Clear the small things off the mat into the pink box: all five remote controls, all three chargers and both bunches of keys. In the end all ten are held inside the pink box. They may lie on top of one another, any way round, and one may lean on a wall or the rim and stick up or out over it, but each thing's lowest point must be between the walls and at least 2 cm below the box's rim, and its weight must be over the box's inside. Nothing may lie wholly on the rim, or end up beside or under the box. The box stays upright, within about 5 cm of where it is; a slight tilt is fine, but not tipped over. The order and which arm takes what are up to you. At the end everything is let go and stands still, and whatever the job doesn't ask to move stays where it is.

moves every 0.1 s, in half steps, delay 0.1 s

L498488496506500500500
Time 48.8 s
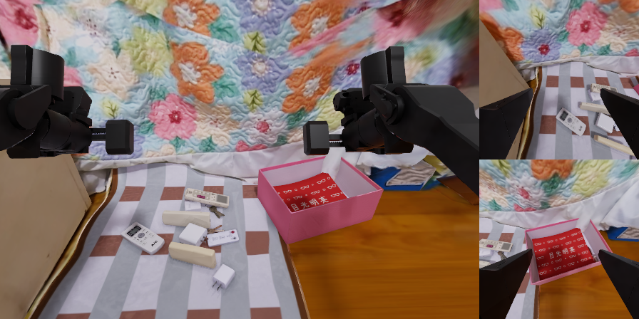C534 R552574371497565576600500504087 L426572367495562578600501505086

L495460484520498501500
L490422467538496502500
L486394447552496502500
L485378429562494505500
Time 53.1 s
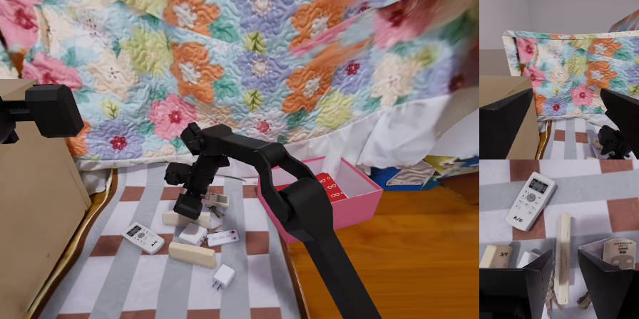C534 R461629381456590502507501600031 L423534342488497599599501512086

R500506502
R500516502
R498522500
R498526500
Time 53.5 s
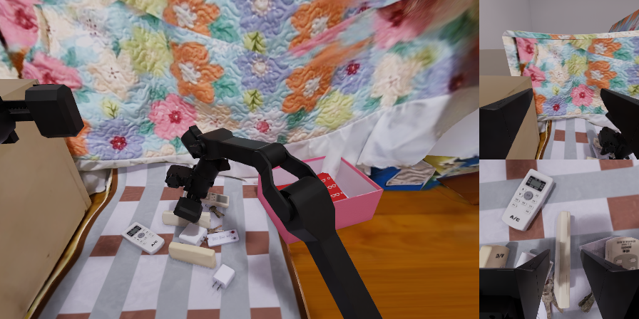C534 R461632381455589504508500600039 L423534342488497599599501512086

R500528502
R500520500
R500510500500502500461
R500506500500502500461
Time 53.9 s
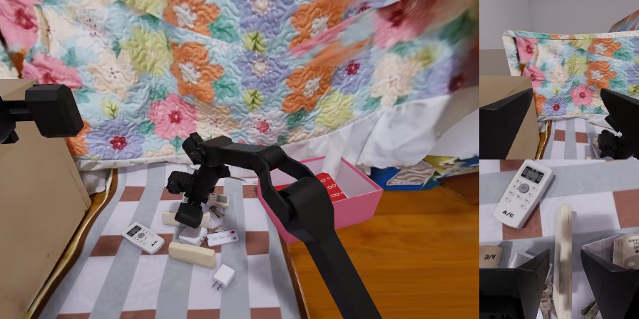C534 R461636381455589504509500600032 L423534342488497599599501512086

R500504502500500500477
R500500502500500500489
R500494500500500500489
R500488500500500500489
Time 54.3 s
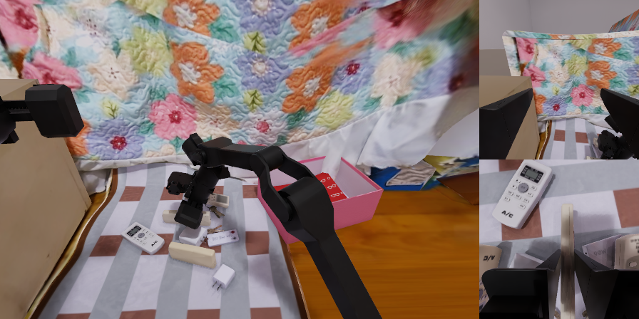C534 R461636381455589504509501600012 L423534342488497599599501512086

R500480500
R500472500
R500468500
R500468500
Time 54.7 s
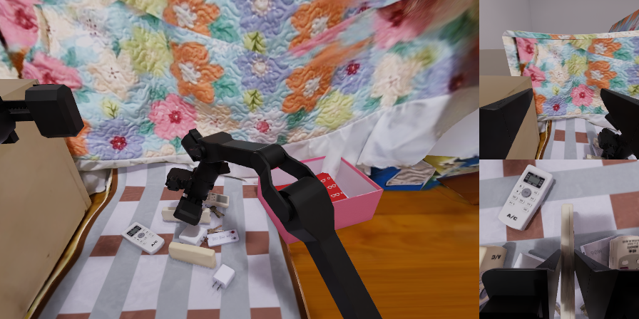C534 R461633381455589503509501600012 L423534342488497599599501512086

R500468500
R500468500
R500480500
R500494500
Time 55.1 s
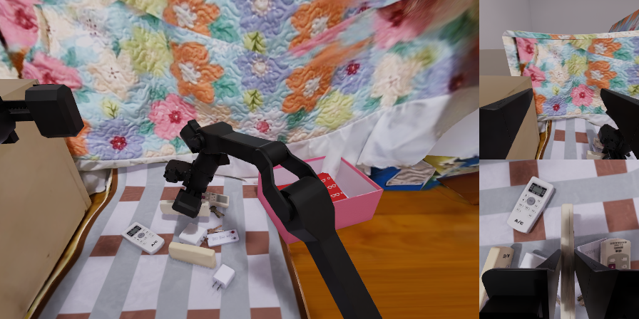C534 R461627381455589503509501600012 L423534342488497599599501512086

hold
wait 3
R518490509500506500490
R563462533498520502490
R621430558494538504490
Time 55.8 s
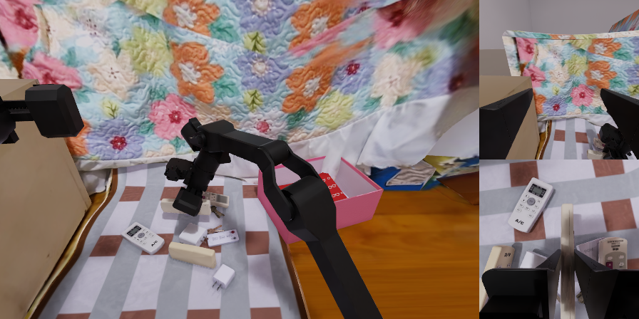C534 R463625382455589504512501599012 L423534342488497599599501512086

R677402570492556506490
R712386558490566508490
R725382532490570510490
R716390504490570510490
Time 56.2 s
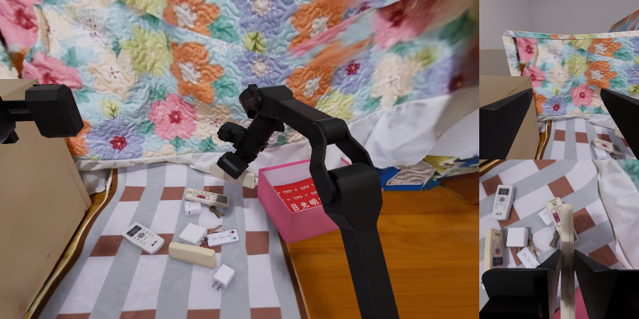C534 R499605394456588518549507587012 L423534342488497599599501512086

R689408485492562510490
R641430473494548510490
R585456478498530506490
R533484490498512502490
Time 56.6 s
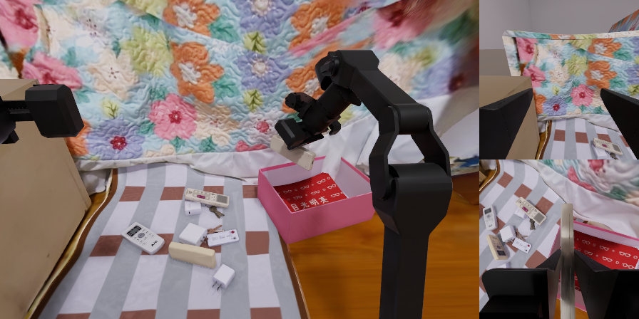C534 R534587392460587530578515561012 L423534342488497599599501512086

R504498496
hold
hold
hold
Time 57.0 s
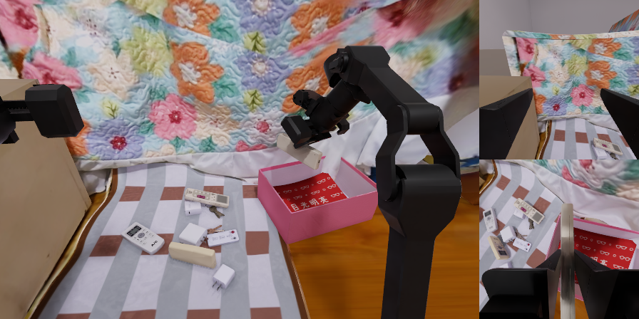C534 R535586391461587530580516558012 L423534342488497599599501512086

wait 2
R521520517500504496490
R578574552497518488490
R642636579493530478490
R685674579489536471490
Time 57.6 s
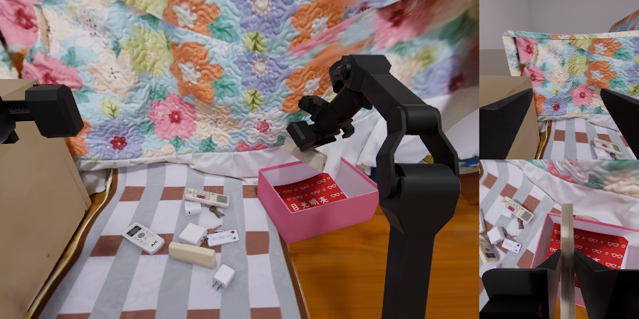C534 R545595397468589532585512552012 L423534342488497599599501512086

R678666550487534471490
R623614522491524482490
R552550506496510492490
R506510500
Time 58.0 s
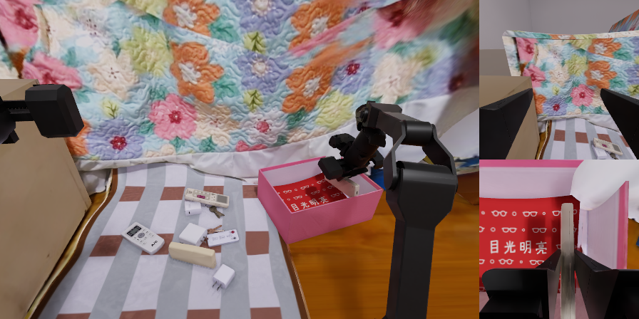C534 R575623404489595530594500534012 L423534342488497599599501512086

hold
hold
hold
hold
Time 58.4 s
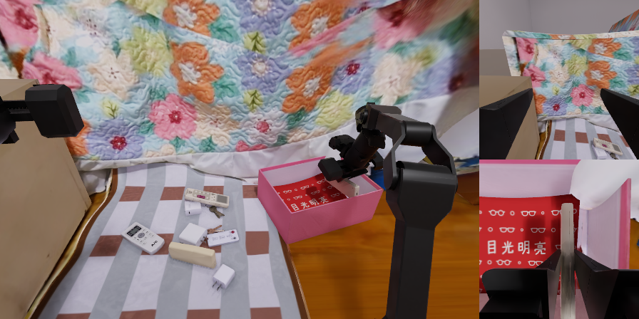C534 R575623404489595530594500534012 L423534342488497599599501512086

hold
R500508502
R500516500
R502520500
R500518500
R500516500
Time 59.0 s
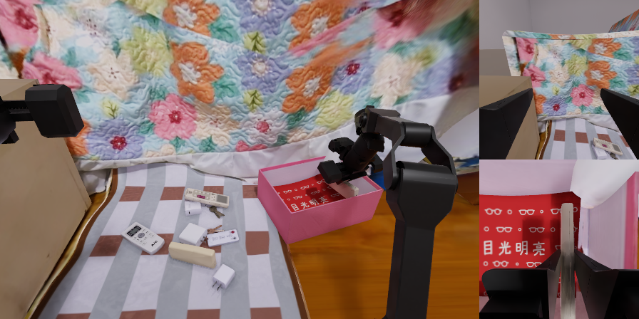C534 R575626404489595530594500534012 L423534342488497599599501512086

R500512500500500500518
R500508500498500500518
R500498500500500500517
R500490500
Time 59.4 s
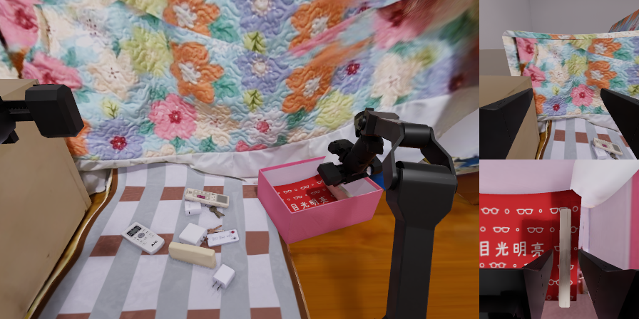C534 R575627404489595530594500534030 L423534342488497599599501512086

R500482498
R500474498
R500472498
R500472500
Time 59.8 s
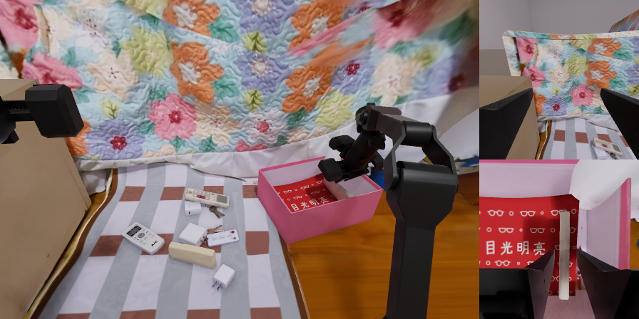C534 R575623404489595530594500534028 L423534342488497599599501512086

R500484500
hold
hold
hold
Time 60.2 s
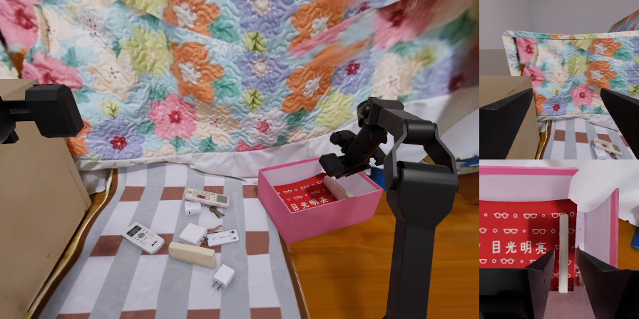C534 R575620404489595530594500534028 L423534342488497599599501512086

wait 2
R476496495496494500500
R415478480492480500500
R348458459490464498500
R309444431486454495500
R316442409486452495500
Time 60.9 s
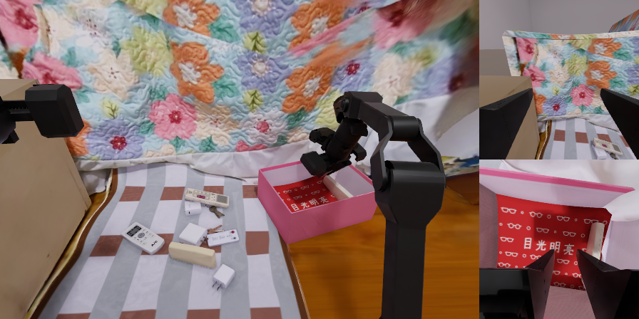C534 R554614399485596523587501549028 L423534342488497599599501512086

R350450409488458495500
R407468436492472496500
R463486472496490498500
R496496494
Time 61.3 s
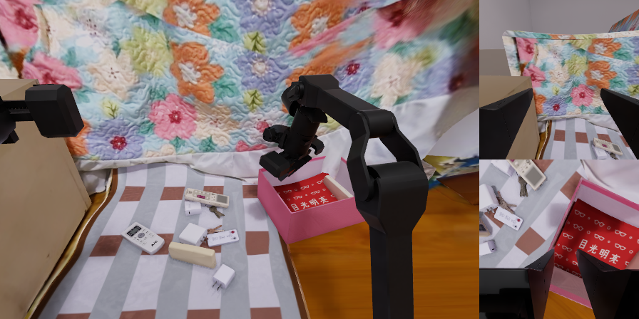C534 R528606385484598511572504569028 L423534342488497599599501512086

hold
hold
hold
hold
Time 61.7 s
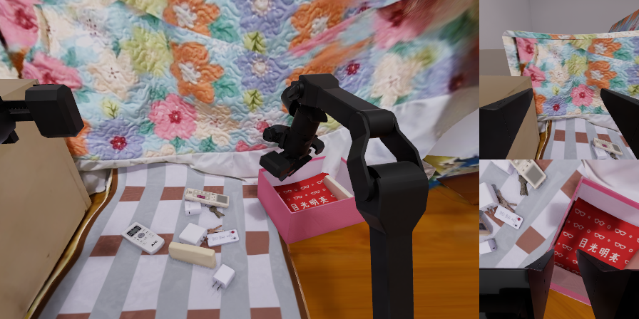C534 R528606385484598511572504569028 L423534342488497599599501512086

R488504497500496500500
R460514492498490498500
R421526480494482494500
R387538467492476492500
R364546450492470490500
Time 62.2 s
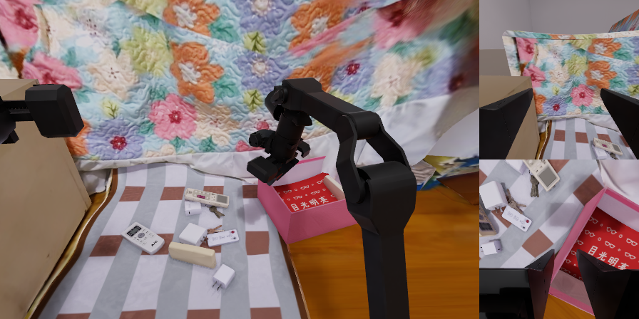C534 R517609382486599508566504575028 L423534342488497599599501512086

R355552431493466488500
R354556417495464486500
R362556405495464484500
R378550402497466486500
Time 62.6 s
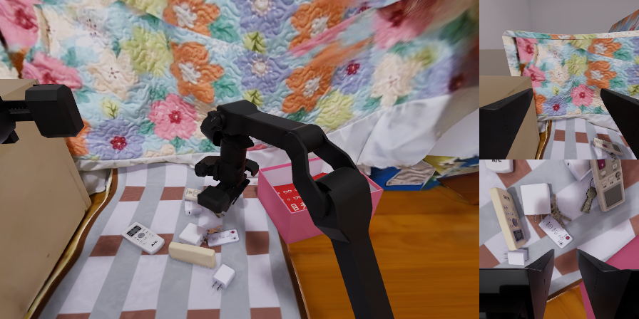C534 R492618370492600501549503587028 L423534342488497599599501512086

R402542407499472488500
R431534425500478490500
R460520454500486494500
R485508483
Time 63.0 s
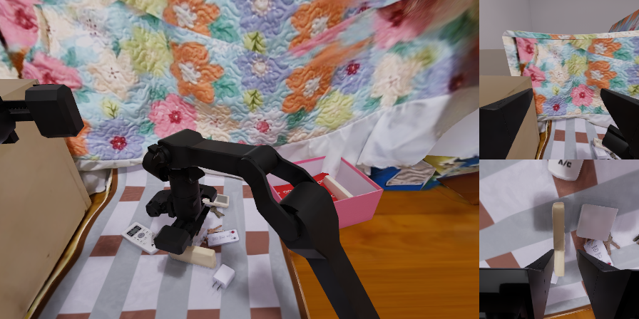C534 R471627351501600499529500596028 L423534342488497599599501512086

hold
hold
hold
hold
R500506500500500500513
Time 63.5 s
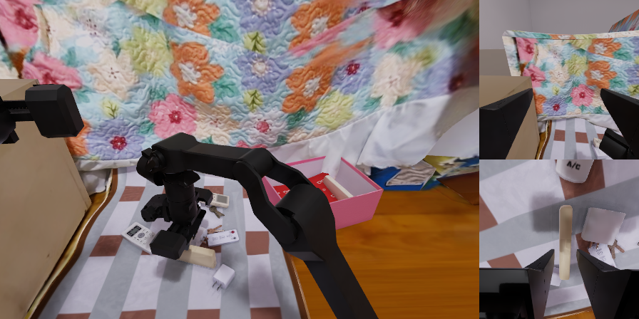C534 R470627350502600499528500596028 L423534342488497599599501512086

R500512502500498500513
R500518500
R500520502
R500522500
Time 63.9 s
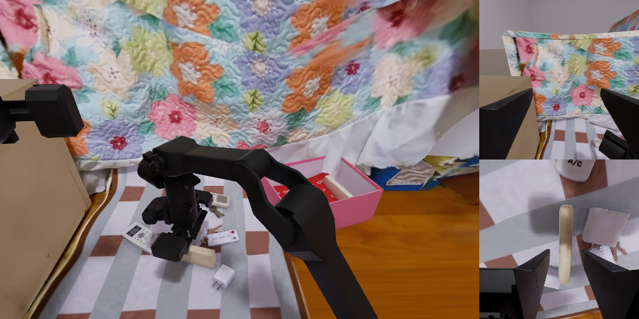C534 R470629350502600499527500596040 L423534342488497599599501512086

R500522502
R500522500
R500522500
R500514500
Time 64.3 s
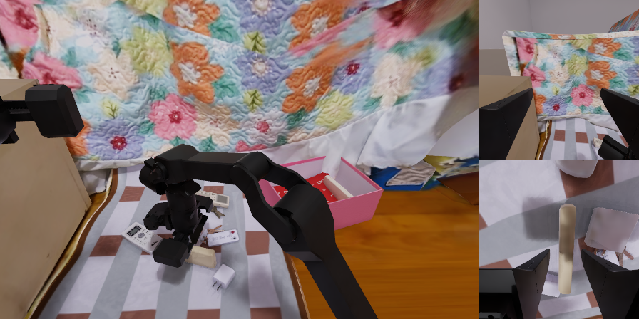C534 R470634350502600499527500596041 L423534342488497599599501512086

R500508500500500500460
R500506500500500500460
R500504500500500500475
R502502500500500500487
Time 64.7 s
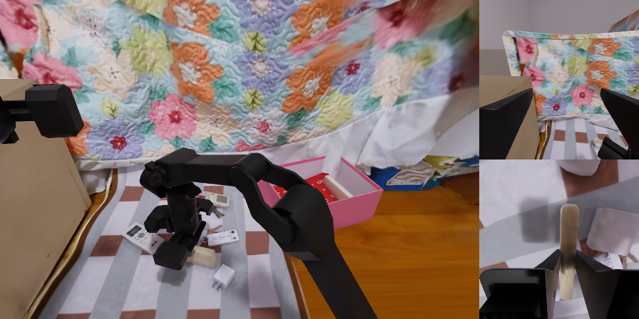C534 R470636350502600499527500596014 L423534342488497599599501512086

R500496500500500500487
R502490500500500500487
R500478500
R502472500
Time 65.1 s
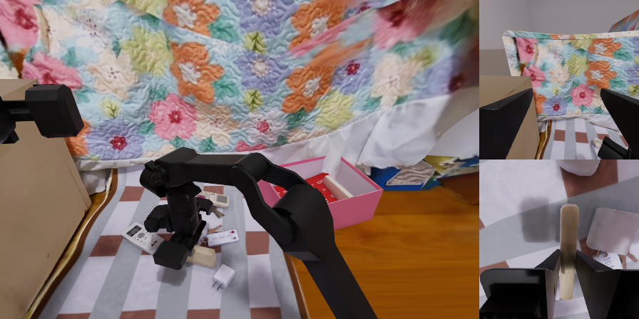C534 R470635350502600499527500596014 L423534342488497599599501512086

R500468502
R500468500
R500480500
R500492500
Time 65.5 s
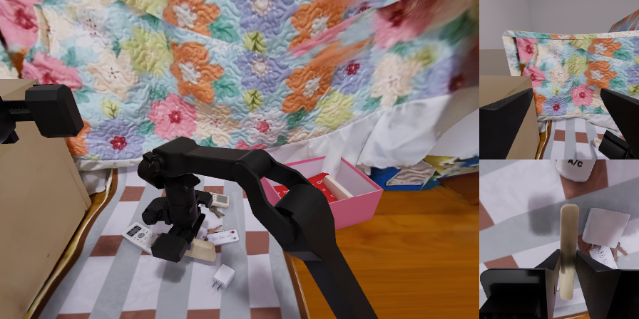C534 R470630350502600499527500596014 L423534342488497599599501512086

hold
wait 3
R507490512500504502490
R532470548502520508490
R568440591505540516490
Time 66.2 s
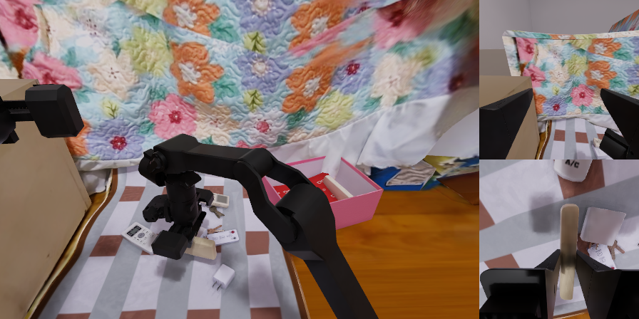C534 R470628351502600499527500596014 L423534342488497599599501512086

R606416621507554522490
R640398631509564524490
R663390620513568527490
R672392598515566525490
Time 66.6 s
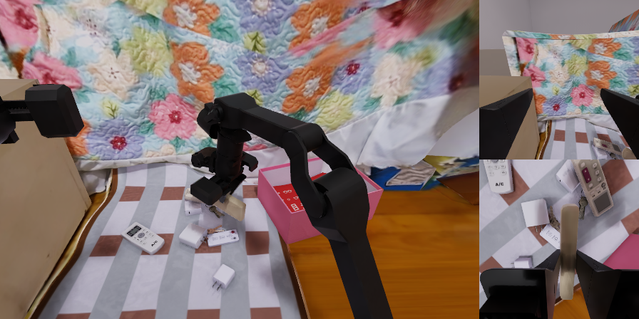C534 R494611375487599507563502578014 L423534342488497599599501512086

R661402572515558523490
R632422544513544517490
R583452522508528510490
R532480507504510504490
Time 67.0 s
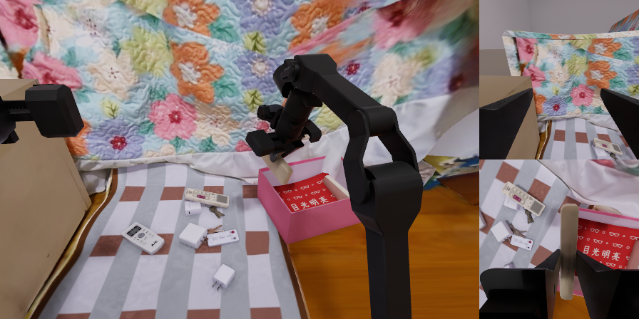C534 R523593388480595523587506550014 L423534342488497599599501512086

R504496502
hold
hold
hold
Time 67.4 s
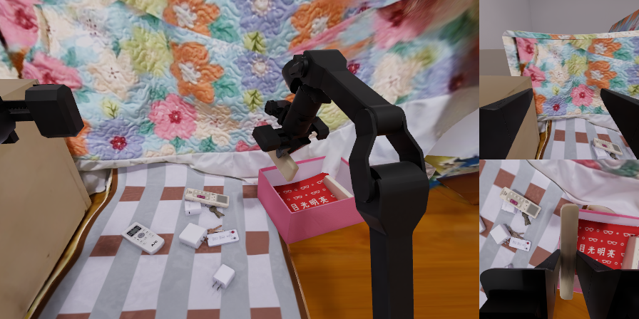C534 R525592389479595524588507548014 L423534342488497599599501512086

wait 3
R508520504494504498490
R521570517478508495490
R541626526462514492490
R551658522454516492490
R550648510458514494490
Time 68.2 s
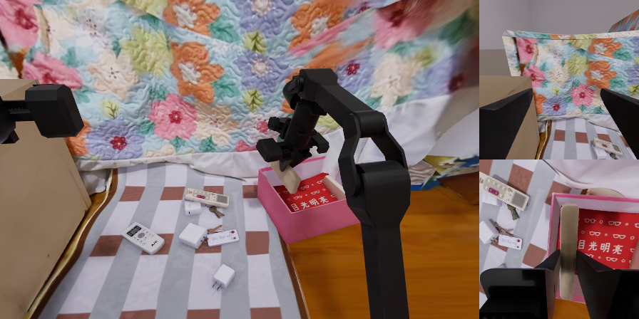C534 R531608392484598509591511541014 L423534342488497599599501512086

R536602502470510495490
R516544499486504497490
R502506500
hold
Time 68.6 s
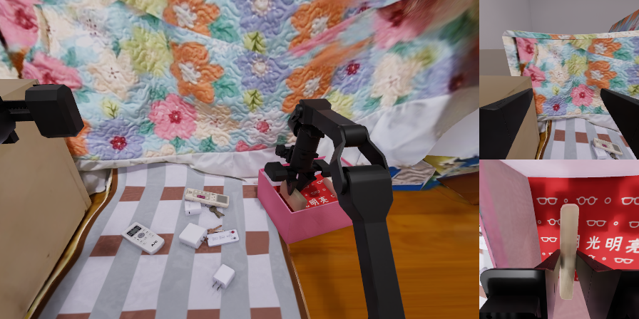C534 R537626392487599492593515533014 L423534342488497599599501512086

hold
hold
hold
R500510500
R500518500
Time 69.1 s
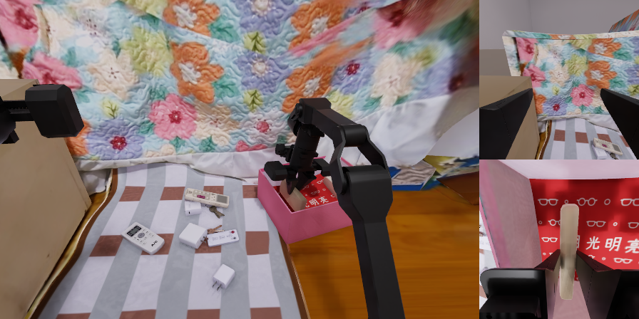C534 R537626392487599492593515533014 L423534342488497599599501512086

R500518500
R500514500
R500512500
R500508502502500500518
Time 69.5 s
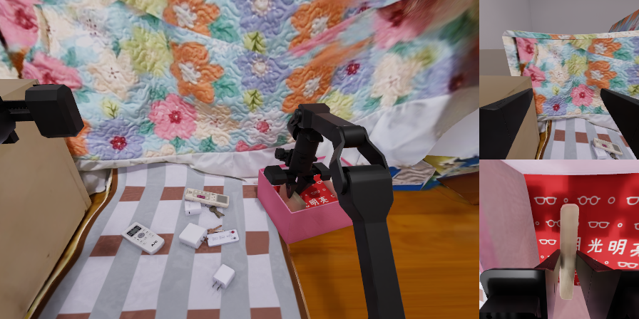C534 R537629392487599492593515533014 L423534342488497599599501512086

R500504502502500500518
R500494500500500500517
R500488498
R502478500
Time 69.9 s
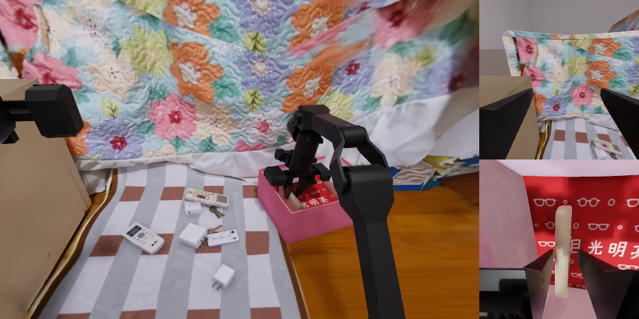C534 R537629392486599493593515533030 L423534342488497599599501512086

R500474498
R500470498500500500532
R500472498500500500532
R500484500500500500518
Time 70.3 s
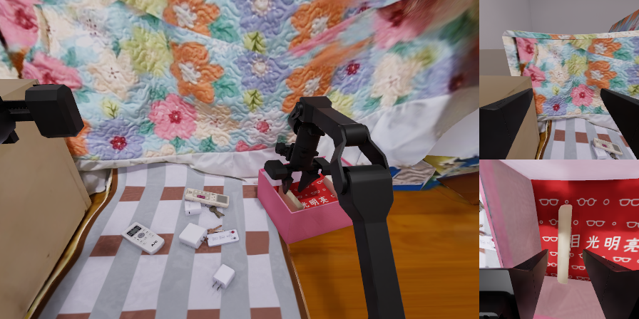C534 R537624392486599493593515533055 L423534342488497599599501512086

hold
hold
hold
hold
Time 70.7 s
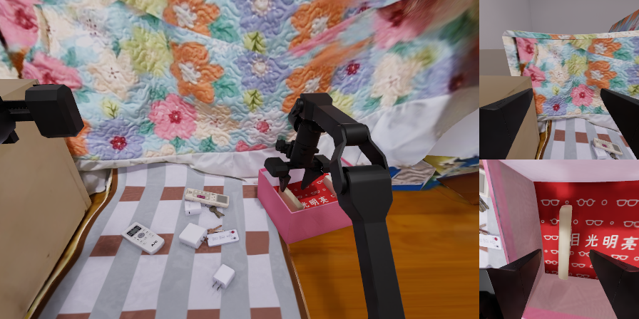C534 R537622392486599493593515533062 L423534342488497599599501512086

hold
R498486510510498504500
R492446534532488509500
R485394555557478515500
R483356561573472513500
R486356549570472511500
